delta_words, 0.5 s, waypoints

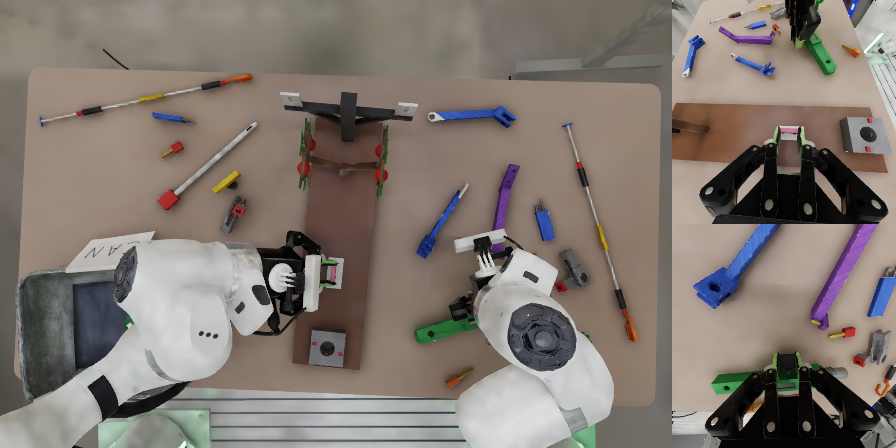R 247 827 -109, 11 99 1, 94 -11 32, 30. L -33 791 -68, 68 73 -6, -10 1 -99, 31. Camera 852, -2 100 2, 100 2 0

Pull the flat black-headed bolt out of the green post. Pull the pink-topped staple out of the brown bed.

R left 5 away 21 tipaway 0 close 30 L right 1 up 23 away 1 tipaway 0 close 31
